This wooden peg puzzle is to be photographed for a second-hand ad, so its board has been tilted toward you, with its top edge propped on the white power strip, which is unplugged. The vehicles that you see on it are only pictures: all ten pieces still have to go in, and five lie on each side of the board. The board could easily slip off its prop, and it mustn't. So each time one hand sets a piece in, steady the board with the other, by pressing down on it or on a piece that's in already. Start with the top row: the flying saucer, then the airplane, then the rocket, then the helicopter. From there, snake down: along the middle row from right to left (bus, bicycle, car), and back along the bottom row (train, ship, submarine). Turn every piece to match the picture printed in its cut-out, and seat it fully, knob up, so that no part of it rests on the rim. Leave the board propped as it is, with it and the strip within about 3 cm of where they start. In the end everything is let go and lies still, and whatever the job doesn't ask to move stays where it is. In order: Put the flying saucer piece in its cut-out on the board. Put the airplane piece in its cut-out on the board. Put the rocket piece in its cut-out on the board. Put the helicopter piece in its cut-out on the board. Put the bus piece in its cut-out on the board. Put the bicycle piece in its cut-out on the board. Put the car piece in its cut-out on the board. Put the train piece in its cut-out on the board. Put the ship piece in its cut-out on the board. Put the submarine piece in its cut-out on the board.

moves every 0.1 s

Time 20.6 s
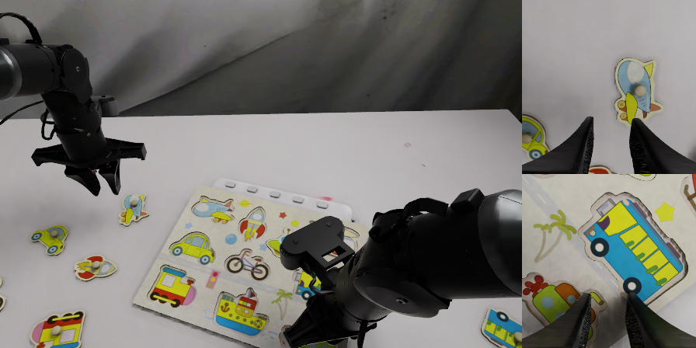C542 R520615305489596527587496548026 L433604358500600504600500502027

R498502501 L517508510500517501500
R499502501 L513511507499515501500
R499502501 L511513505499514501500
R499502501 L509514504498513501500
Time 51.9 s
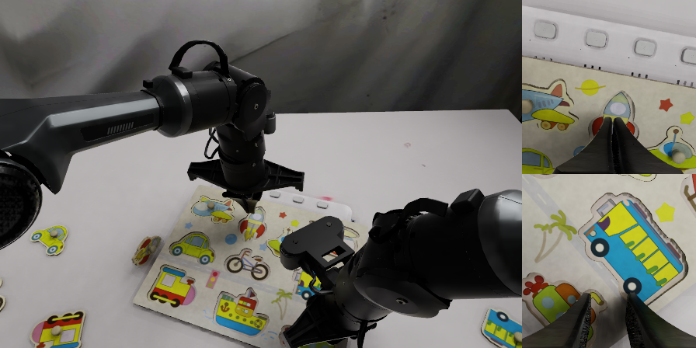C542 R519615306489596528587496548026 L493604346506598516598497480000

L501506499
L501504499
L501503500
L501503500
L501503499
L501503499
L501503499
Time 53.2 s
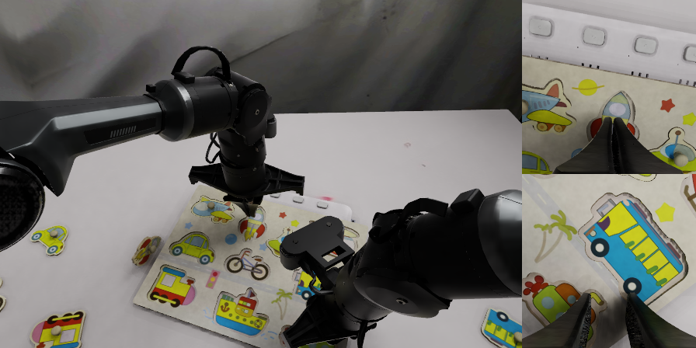C542 R519615306489596528587496548026 L493606345506599516598497480004

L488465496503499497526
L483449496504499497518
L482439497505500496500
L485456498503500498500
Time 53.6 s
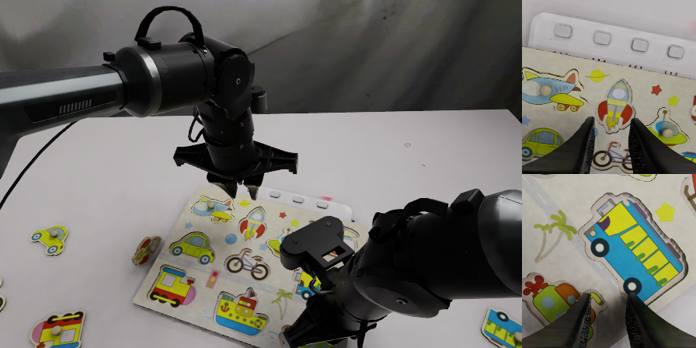C542 R519615306489596528587496548026 L491592344510597521598494480025

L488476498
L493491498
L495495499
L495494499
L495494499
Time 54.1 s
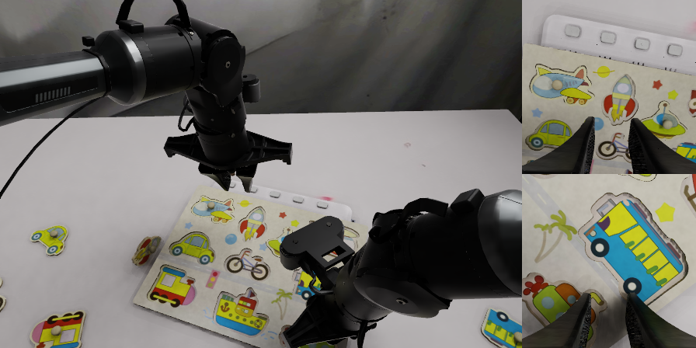C542 R519615306489596528587496548026 L489589343510597521598494480025

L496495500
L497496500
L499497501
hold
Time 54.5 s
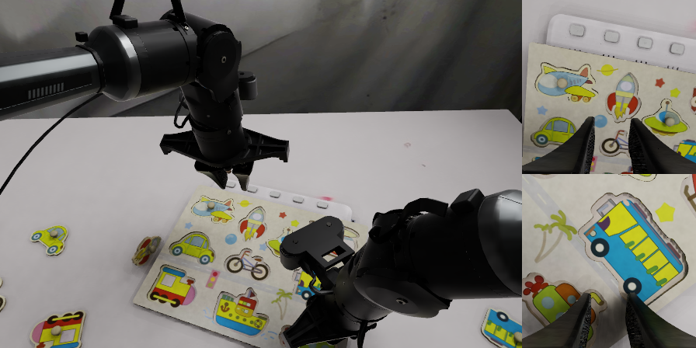C542 R519615306489596528587496548026 L488588343509597520598495480025

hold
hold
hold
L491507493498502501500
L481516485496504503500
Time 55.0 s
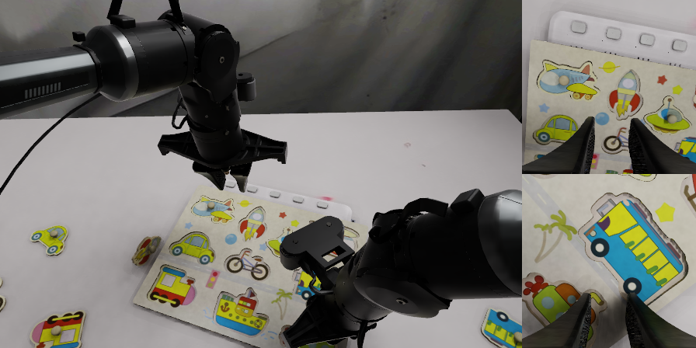C542 R519615306489596528587496548026 L486589342509598519598495479025

L473523479494506505500
L480519485496505503500
L481519485496505503500
L479520483495506503500
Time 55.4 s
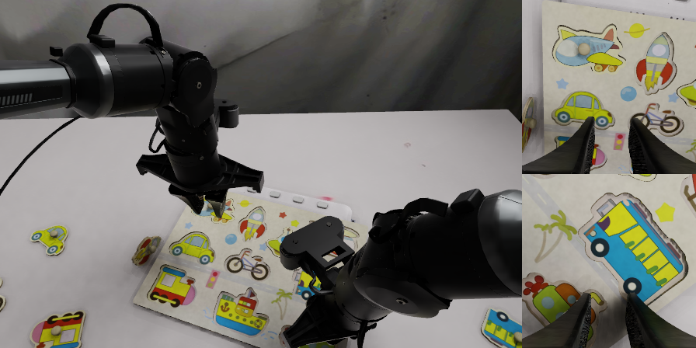C542 R519615306489596528587496548026 L478595335504599511596499474025

L474523480494507503500
L481518485496505502500
L479520489495505502500
L476522491495505503500
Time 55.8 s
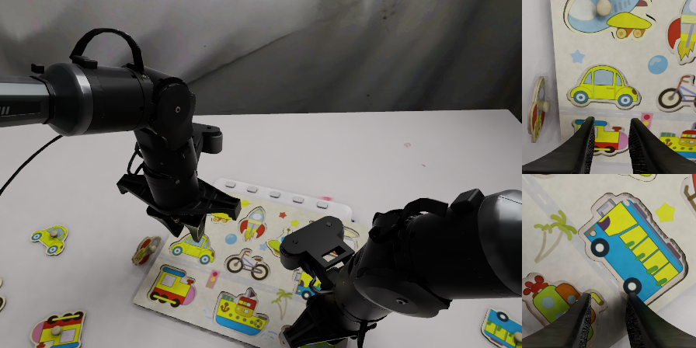C542 R519615306489596528587496548026 L470601330501600504595500468025

L470527490493507504500
L471524497496505503500
L475519504498503501500
L481514507
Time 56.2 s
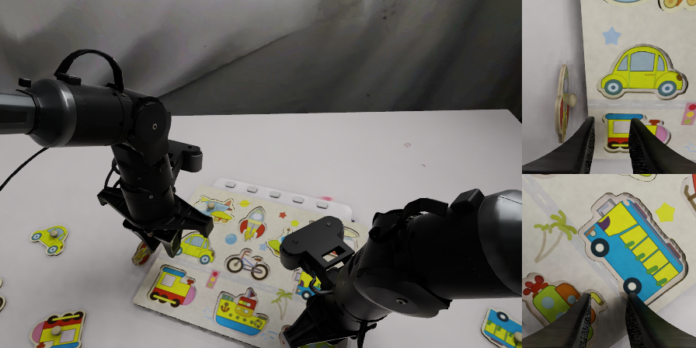C542 R519615306489596528587496548026 L461607329499600499593501464025

L484511507
L486509505
L487508504
L487507504
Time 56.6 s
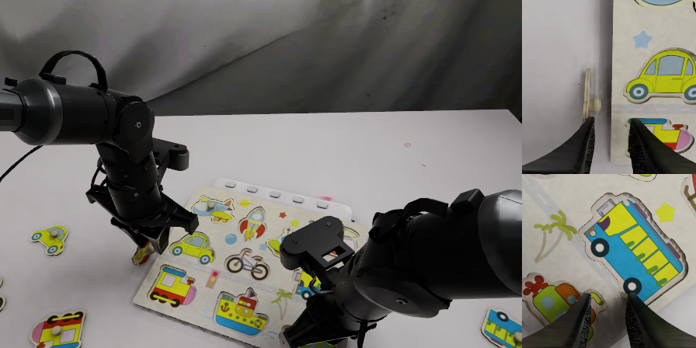C542 R519615306489596528587496548026 L456608331499600499593501463025

L487506504
L487507506500506500500
L487507507500510500500
L489507507500512500500
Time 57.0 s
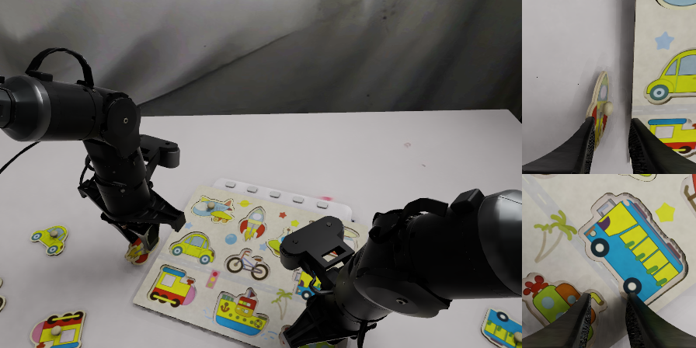C542 R519615306489596528587496548026 L452608333499600499591500458025

L493507504500508500500
L495507504500507500500
L495508505499507500500
L494508506499508500500
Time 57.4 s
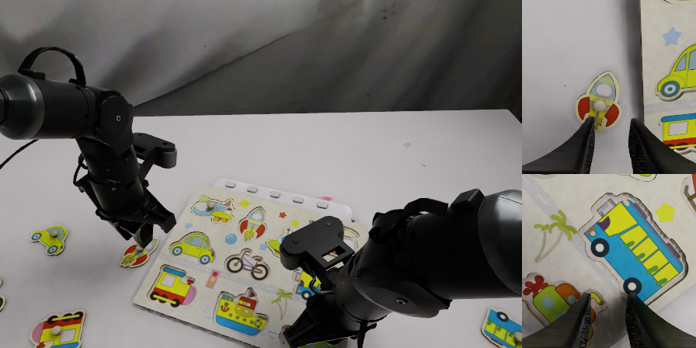C542 R519615306489596528587496548026 L450608334500600499587500450025

L494508507499509500500
L495507506500508501500
L497506504500505501500
L499506502
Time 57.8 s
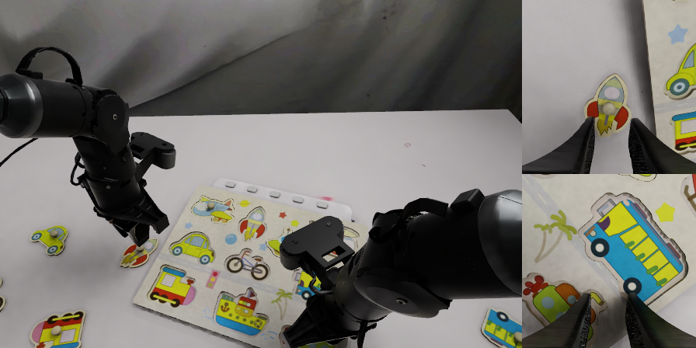C542 R519615306489595528587496548026 L449609336500600499583500444025

L499506502
L499506502
L499506502
L499506502
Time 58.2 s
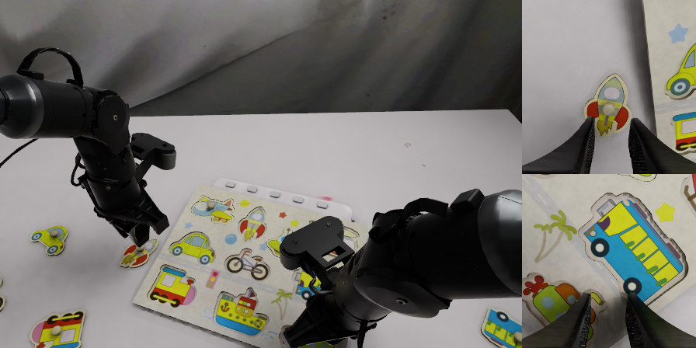C542 R519615306489595528587496548026 L449609335500600499582500443025

L499505502
L500503502
L500501502
hold
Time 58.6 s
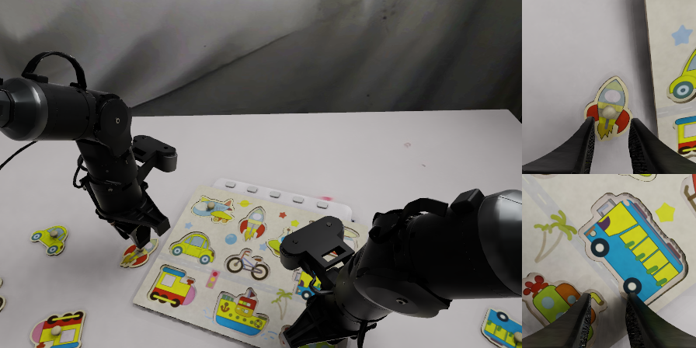C542 R519615306489595528587496548026 L449610336499600499582500443025

hold
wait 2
L500505500500499499500
L500510500
L500510499
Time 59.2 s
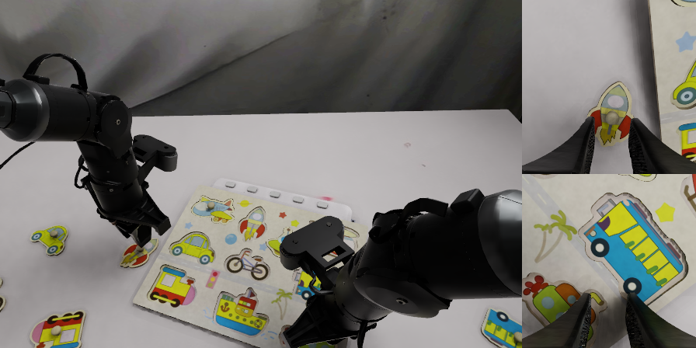C542 R519615306489595528587496548026 L449611337500600500583500444025

L500511497
L499511495
L499509495
L499509495
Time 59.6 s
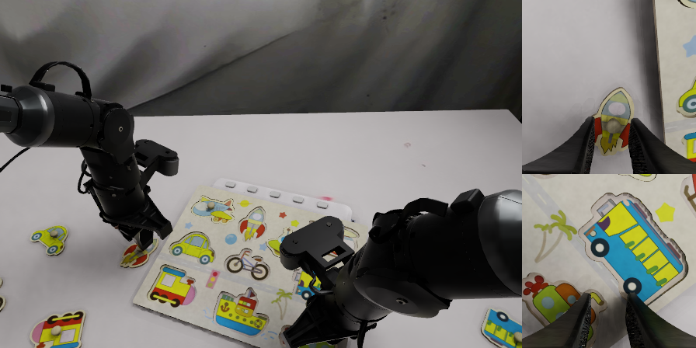C542 R519615306489595528587496548026 L449613337500600501583500444025

L500510495
L500512494
L500511494
L499508494
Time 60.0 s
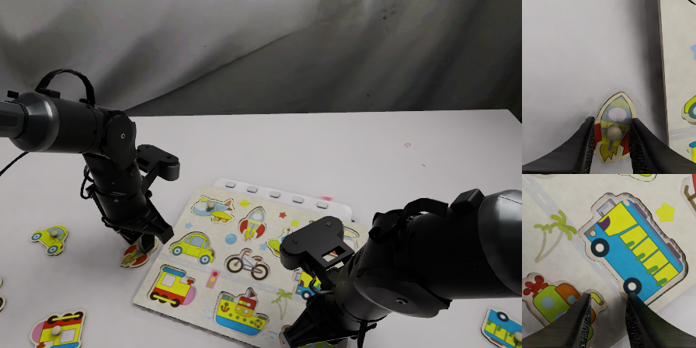C542 R519615306489595528587496548026 L449616337500600501583500444025

L499505495
L500504495
L500504495
L500503495
L499503495
L500502495
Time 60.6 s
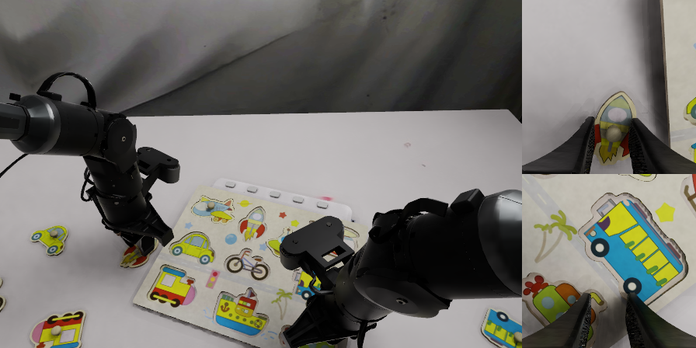C542 R519615306489595528587496548026 L449617337500600500583500444025

L500502496
L501501498
hold
hold
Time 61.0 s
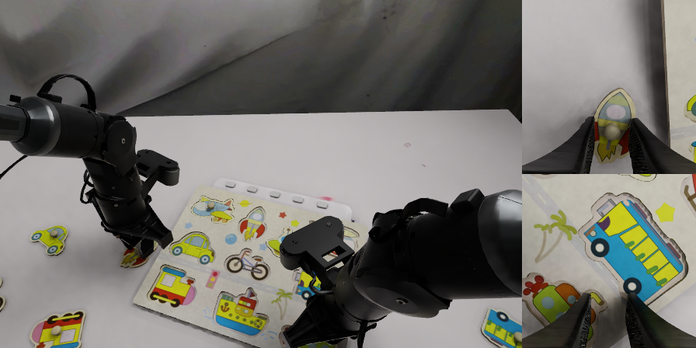C542 R519615306489595528587496548026 L448617336500600499583500444025

hold
hold
L500499500500500500475
L500499500500500500475
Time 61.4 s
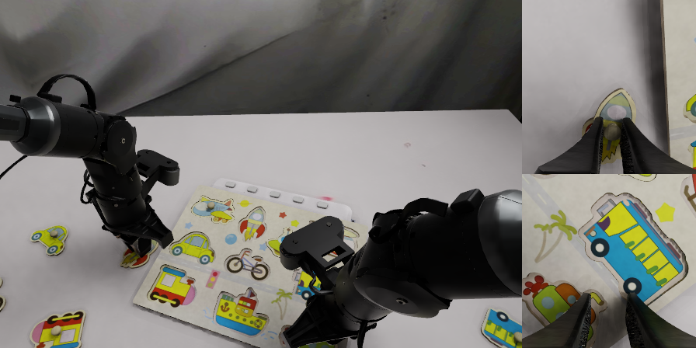C542 R519615306489595528587496548026 L449617336500600499583500444012

L500500500500500500488
L500500500500500500490
L500499500500500500490
L500499500500500500490
L500497500
L499494500
L499489499
L500485498
L501478499501499499490
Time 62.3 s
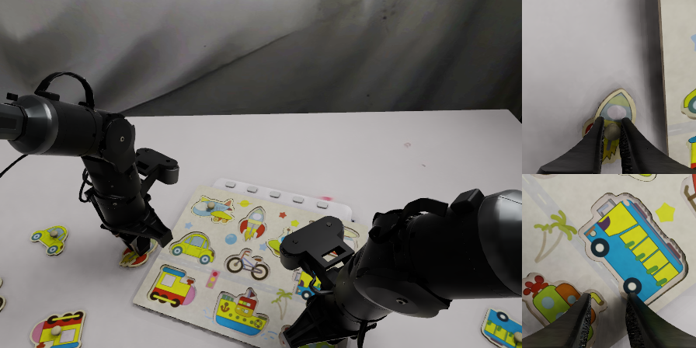C542 R519615306489595528587496548026 L448616336500600499583500444011

L503474501502497499490
L512470504503493499490
L522467508504490499490
L533470509504489498490
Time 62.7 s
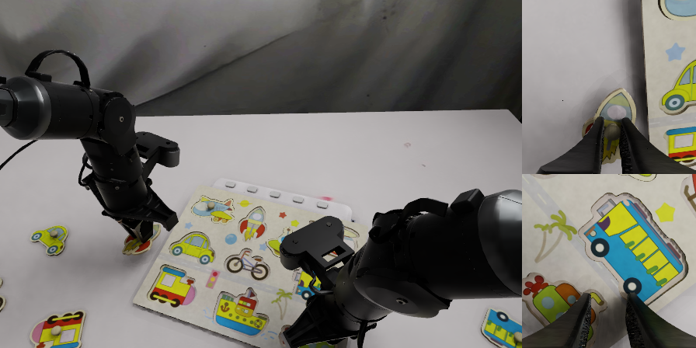C542 R519615306489595528587496548026 L452608337501600502587500450011

L539474510504490498490
L537480509504492499490
L538486509502491499490
L539490509502491500490
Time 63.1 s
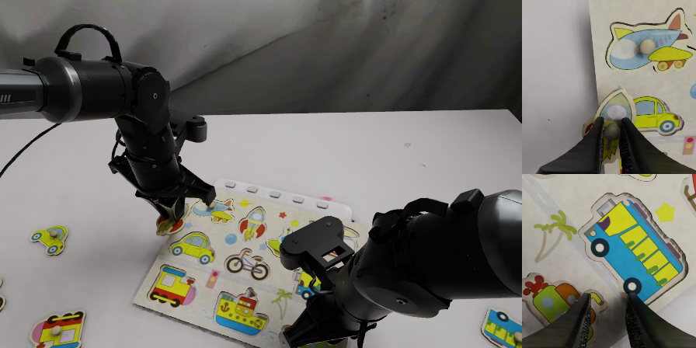C542 R519615306489595528587496548026 L465602341504600507591500459011

L536491508501492500490
L537491509502492499490
L538491510503492499490
L536492510504492499490
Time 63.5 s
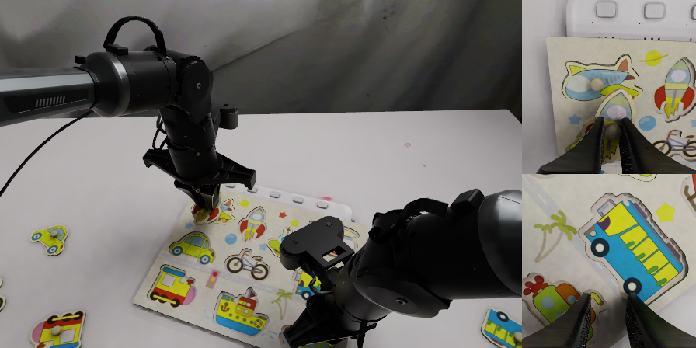C542 R519615306489595528587496548026 L479600345506599510594498467011

L534497508504491499490
L530500506504492499490
L526502505504492499490
L518501504503494500490
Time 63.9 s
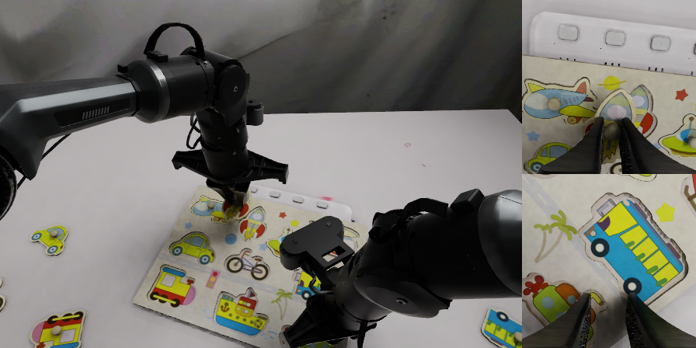C542 R519615306489595528587496548026 L489601347507599514597497475011

L512503503502495501490
L509505502501496502490
L507506500500496502490
L506506499500496502490
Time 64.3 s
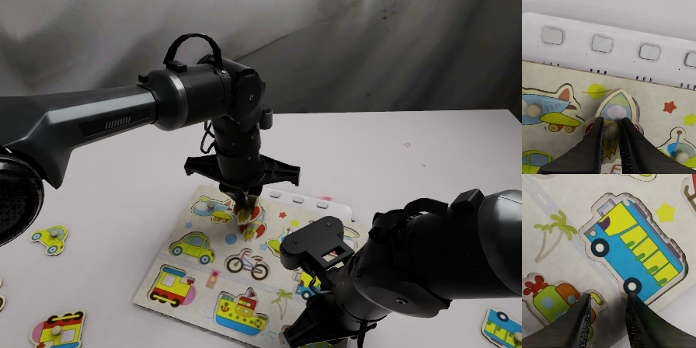C542 R519615306489595528587496548026 L492604347506599515598497480011

L504504499500497502490
L503503499
L502503498
L502504497
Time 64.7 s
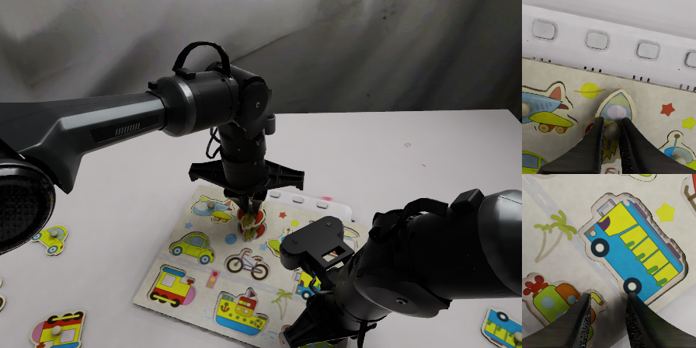C542 R519615306489595528587496548026 L493605346506599514598497482011

L501503498
L500502499
hold
hold
hold
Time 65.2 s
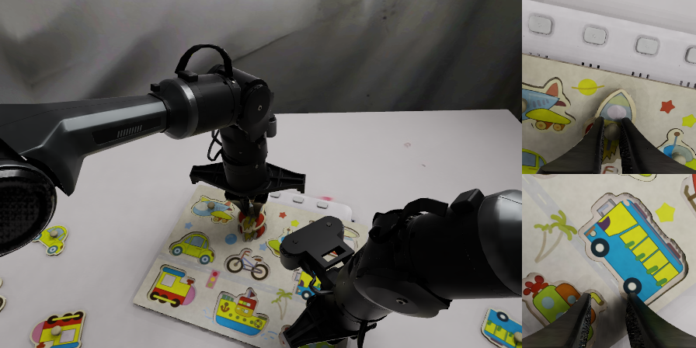C542 R519615306489595528587496548026 L494606346505599513598497482011

hold
hold
hold
hold
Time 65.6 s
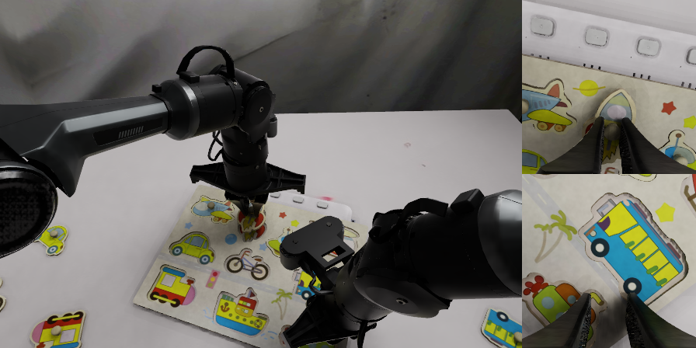C542 R519615306489595528587496548026 L493606346504599514598499482011

hold
hold
L502503497
L502505495
L502505495
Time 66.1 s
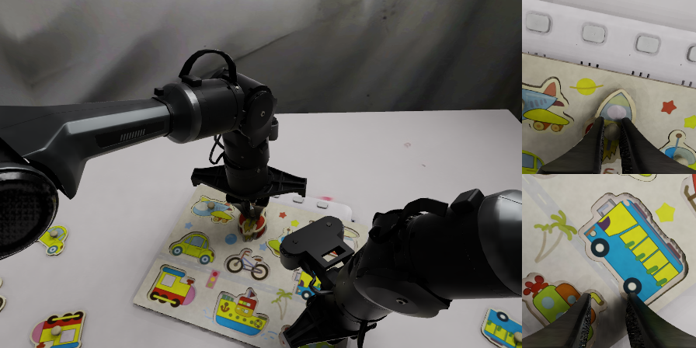C542 R519615306489595528587496548026 L494607345504599514598499482011

L501504496
L500502499
L500501499
hold
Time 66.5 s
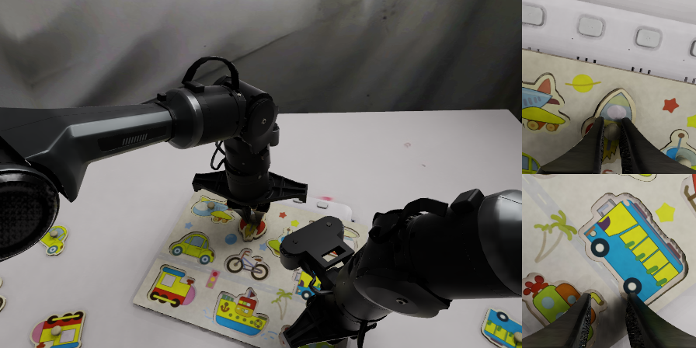C542 R519615306489595528587496548026 L494609344504599514598499482011

L500499500
hold
hold
L500499500
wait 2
L500499500
hold
L500500500
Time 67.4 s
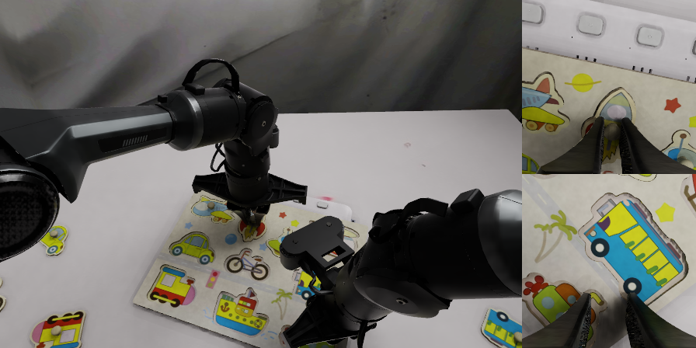C542 R519615306489595528587496548026 L494609344504599514598499482011

L501501500
L501502500
L500504500
L500504499
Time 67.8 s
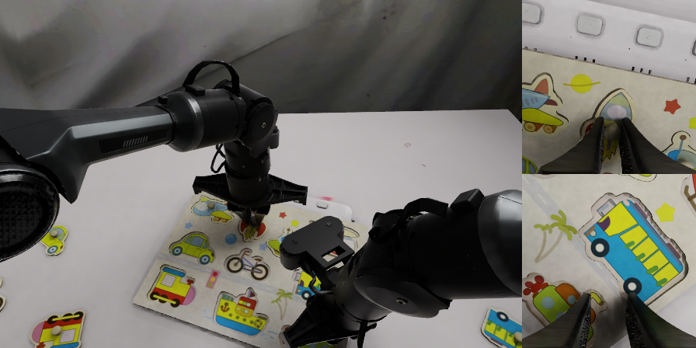C542 R519615306489595528587496548026 L494610344504599515598499482011

L500503499
L500502500
L500502500
L500502499
L500502499
L500502500
L500502500
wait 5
L500501500500500500516
R499501501 L500501500500500500516
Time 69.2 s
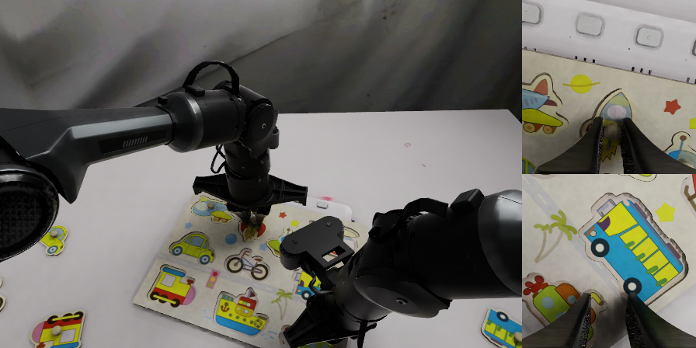C542 R519615306489595528587496548026 L494610344504599515598498482019

L499497499500499500512
L499494498499497500500
R499496500499497499500 L497487497499495499500
R500490499498494498500 L496480496499493499500
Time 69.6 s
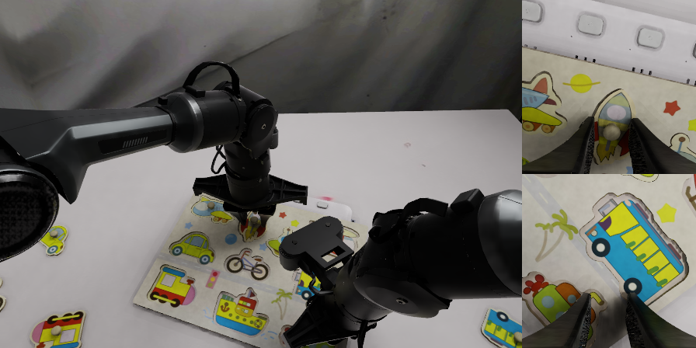C542 R519615305489596527586496551026 L494610344504599515599498485025

R504481502497488495500 L489475493499492498500
R509472506497485493500 L483472489499491498500
R519472516497482493500 L477479487499491498500
R527478522497481494500 L473487487498490498500
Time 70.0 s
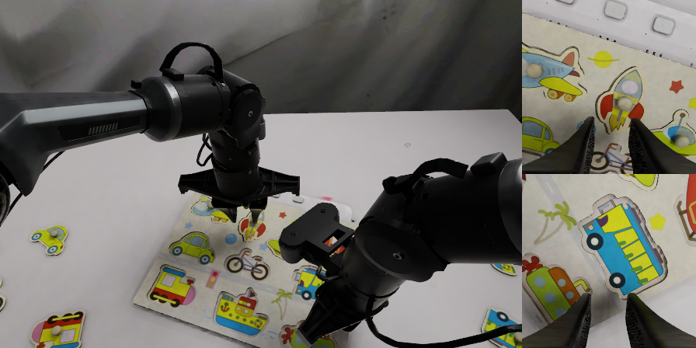C542 R523610308492597521575492565026 L490603340504599515600497493025

R523485519497486496500 L478493492499492499500
R523489520497485496500 L480496494500493498500
R526491523497485496500 L479496493500493497500
R522493519497487497500 L483495494500494497500
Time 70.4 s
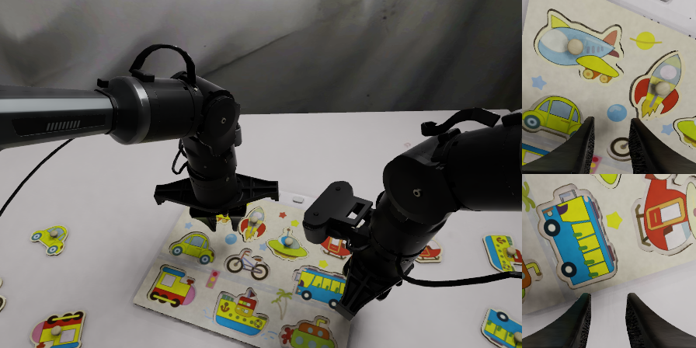C542 R532607314494598517562491578026 L482604337503599513600497499025

R524495520496486497500 L481495494500493497500
R527496522496484496500 L479496493500492497500
R523496519497486497500 L483496494500493497500
R524495520496485497500 L481496493500492497500
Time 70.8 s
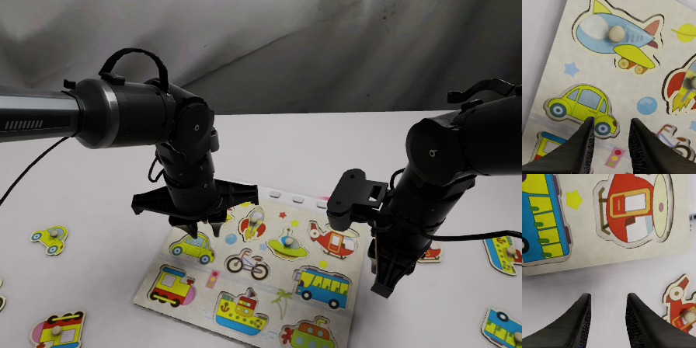C542 R540608321495599513549491587026 L476605334502599513600497506025

R527495522495484497500 L480496492500492496500
R522495519496487498500 L483496494500493496500
R524495519496486498500 L482497494500493497500
R527496521495484498500 L480498493500492497500
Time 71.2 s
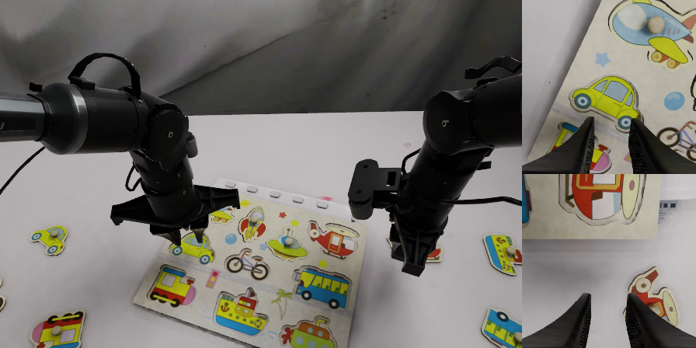C542 R548608328497600508534494594026 L470605331503599513599495512025

R523496518496486498500 L484498493500493497500
R522499518495485498500 L486502494500492497500
R520502516495485499500 L489505496500492497500
R517501513496486499500 L491505497500493497500
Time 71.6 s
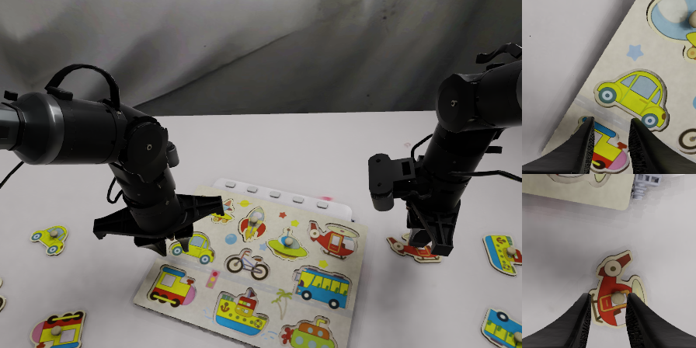C542 R556610334499600503517497598026 L465608329503599513598495519025

R512505509496487499500 L494506499500493497500
R507508505496487499500 L497505500501493497500
R504506503496490500500 L499503501501494497500
R503505502498495500500 L500505501500496498500
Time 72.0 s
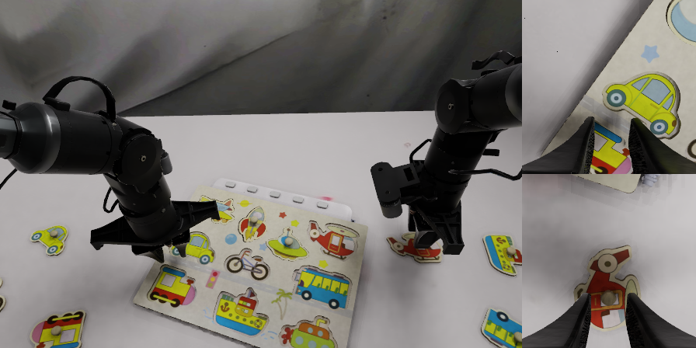C542 R558614336500600499505501600026 L464610329504599514597493523025

R502503502 L499507501500498498500
R501503502 L499508500
R501504502 L499510499
R501505502 L499510499
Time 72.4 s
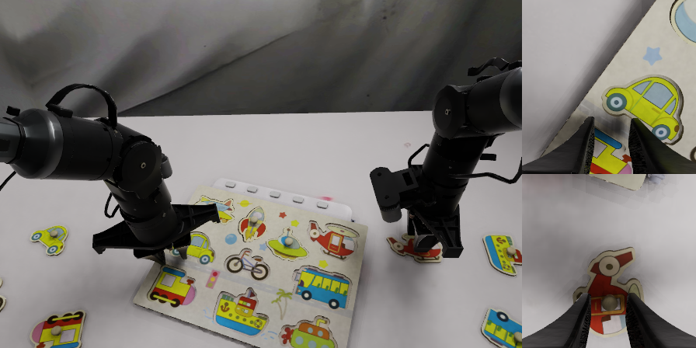C542 R558616335500600497504502600026 L464612329505599515597492524025

R501505501 L499510500
R501504501 L499509500
R501501502 L499507500
R501499502 L499504500
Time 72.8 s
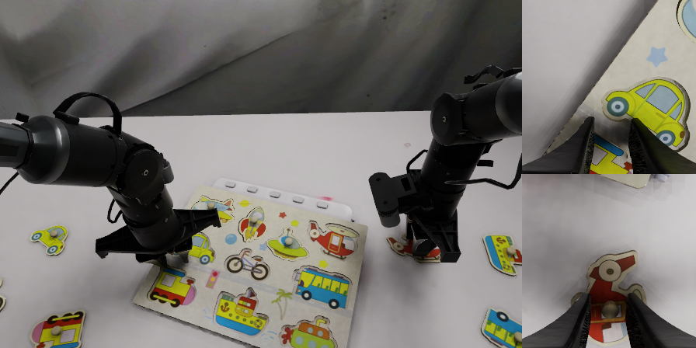C542 R558618335500600497504503600026 L464614329505599515597491524025

R501498502 L499502499
R501497502 L499502499
R501497501 L499502499
R501498501 L499502500
R501498501 L499502499
R501498501 L499502499
R500498501 L499502499
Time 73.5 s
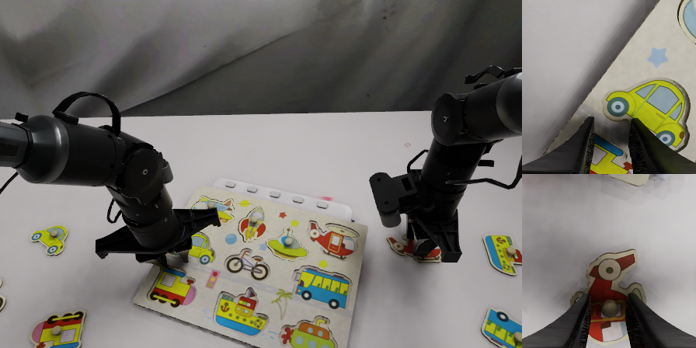C542 R558618335500600498504502600026 L464614329506599515596491525025

R500498501 L499502499
R500498501 L499502499
R500498501 L499502499
R499498501 L499502499
R499498501 L499502499
R499498502 L499502499
R499499502
L499502499
L499502499
L499502499
